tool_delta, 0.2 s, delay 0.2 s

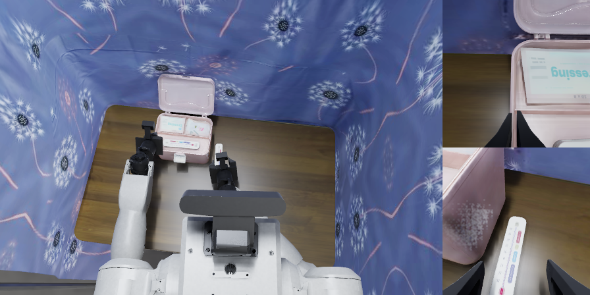R -3 1332 458, -11 56 82, 99 -1 14, 58. L -265 1276 551, 9 60 80, 99 0 -11, 4. Camera 1411, 0 93 36, 100 0 0

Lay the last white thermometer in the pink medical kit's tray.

R465487525501499499501 L499503500499500500496
